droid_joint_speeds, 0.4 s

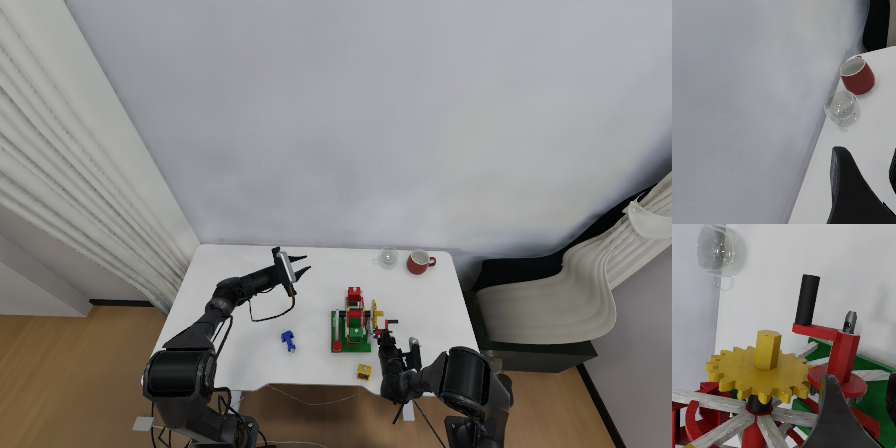R joints 64 112 -31 82 -47 60, 261 -118 160, 76 -6 -64, -64 -16 -75, 30. L joints 3 93 -53 81 -52 -21, 406 143 382, 58 -77 -27, -75 -38 -54, 24. Camera -63 62 1103, 66 -1 -75, 1 -100 2

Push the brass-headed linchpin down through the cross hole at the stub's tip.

[-0.30, -0.35, 0.34, -0.60, 0.32, -0.38, 0.70, 0.00, 0.00, 0.00, 0.00, 0.00, 0.00, 0.75]
